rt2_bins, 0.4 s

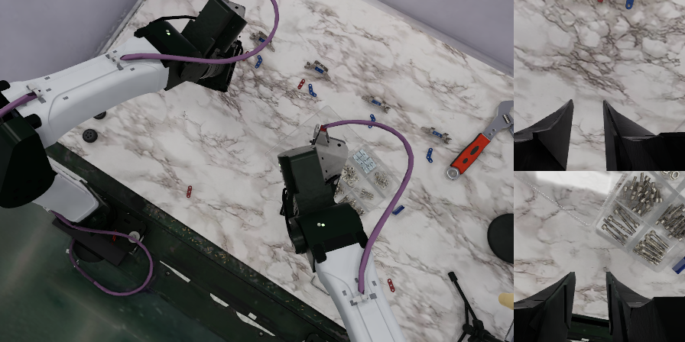R 247 -53 100, 37 12 -92, 26 -96 -2, 30. L 387 235 96, 48 12 -87, 19 -98 -3, 29. Camera 149 -12 770, 15 10 -98, 52 -85 -1

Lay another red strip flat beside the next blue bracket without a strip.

0 112 171 124 127 131 135 168 100 164 132 128 131 136 168
